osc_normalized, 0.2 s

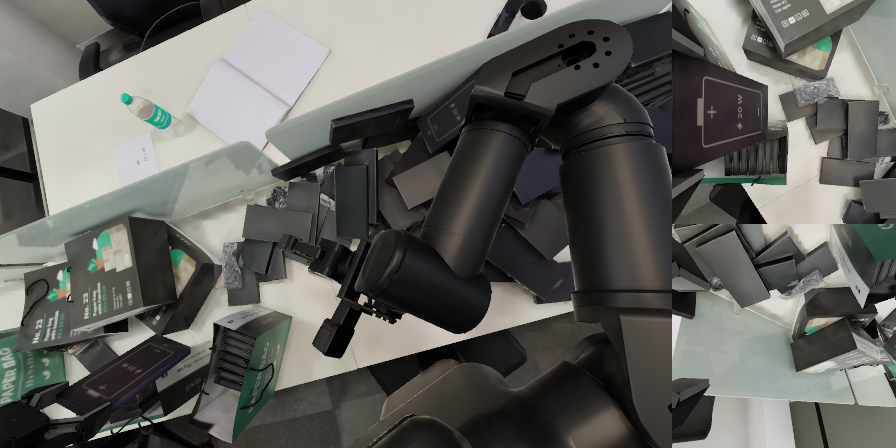R 339 10 334, 70 51 -50, 52 11 85, 75. L 346 410 432, 0 -16 -99, -76 -64 11, 92. Camera 230 -123 877, 18 9 -98, -61 -77 -18

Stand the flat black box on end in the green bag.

[0.059, -0.067, -0.040, -0.156, -0.272, 0.076, -0.32, 0.041, 0.350, -0.032, 0.090, 0.054, 0.211, -0.62]
